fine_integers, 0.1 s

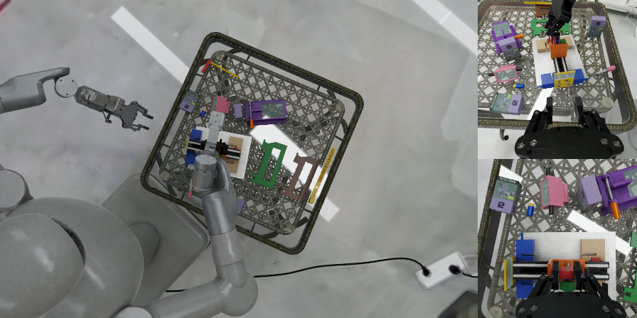R 497 0 140, 39 27 -88, 56 -83 -1, 19. L 380 197 186, 37 -79 -49, -91 -42 0, 29. Camera 414 -191 1491, 7 7 -99, 71 -70 0
49676,-47,14032,-27821,-8396,-6978,1885,38023,19746,18589,19547,-12535,11518,2949

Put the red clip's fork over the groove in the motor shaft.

49944,-470,14055,-27936,-8439,-7065,0,38018,19742,18595,19546,-12534,11519,2994
